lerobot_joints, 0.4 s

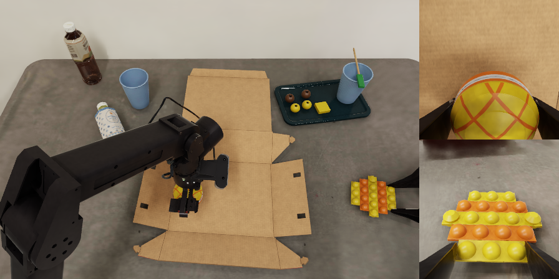R joints -45 137 95 -86 -47 -140, 311 -438 27, 19 82 -54, 97 -23 0, 64. L joints -39 119 91 -61 -1 56, 311 60 46, 0 1 -100, -100 8 0, 70. Camera 1 -4 718, 57 2 -82, 1 -100 -1
{"right_j1.pos": -45.1, "right_j2.pos": 137.1, "right_j3.pos": 94.7, "right_j4.pos": -86.0, "right_j5.pos": -46.9, "right_j6.pos": -140.3, "right_grip.pos": 72, "left_j1.pos": -38.6, "left_j2.pos": 118.8, "left_j3.pos": 90.9, "left_j4.pos": -60.7, "left_j5.pos": -1.3, "left_j6.pos": 55.7, "left_grip.pos": 79}

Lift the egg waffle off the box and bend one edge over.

{"right_j1.pos": -45.2, "right_j2.pos": 139.0, "right_j3.pos": 94.3, "right_j4.pos": -85.2, "right_j5.pos": -47.8, "right_j6.pos": -140.9, "right_grip.pos": 61, "left_j1.pos": -38.6, "left_j2.pos": 118.8, "left_j3.pos": 91.0, "left_j4.pos": -60.7, "left_j5.pos": -1.3, "left_j6.pos": 55.7, "left_grip.pos": 66}
